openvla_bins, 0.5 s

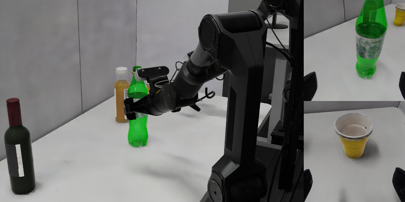R 109 -60 1522, -70 33 63, 56 -29 78, 100. L -18 18 1131, -37 15 92, 91 -14 39, 100. Camera 575, 0 -94 -35

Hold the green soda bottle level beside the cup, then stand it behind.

117 133 140 130 129 130 255 130 128 149 131 132 133 255
